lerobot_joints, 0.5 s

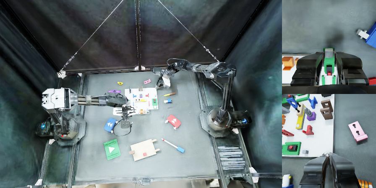R joints -55 24 19 56 51 -89, 266 -112 23, -25 61 -76, 96 4 -28, 0. L joints 11 16 19 -3 56 101, 64 96 35, -5 1 -100, 0 100 1, 15. Camera -269 8 1036, 44 -1 -90, -5 -100 -2
{"right_j1.pos": -55.2, "right_j2.pos": 24.0, "right_j3.pos": 19.0, "right_j4.pos": 55.9, "right_j5.pos": 51.1, "right_j6.pos": -88.9, "right_grip.pos": 0, "left_j1.pos": 11.1, "left_j2.pos": 15.6, "left_j3.pos": 19.4, "left_j4.pos": -2.9, "left_j5.pos": 56.5, "left_j6.pos": 101.1, "left_grip.pos": 23}

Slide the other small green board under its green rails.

{"right_j1.pos": -55.2, "right_j2.pos": 25.4, "right_j3.pos": 19.7, "right_j4.pos": 55.2, "right_j5.pos": 51.2, "right_j6.pos": -88.7, "right_grip.pos": 0, "left_j1.pos": 12.2, "left_j2.pos": 16.3, "left_j3.pos": 18.9, "left_j4.pos": -2.6, "left_j5.pos": 56.1, "left_j6.pos": 102.6, "left_grip.pos": 0}
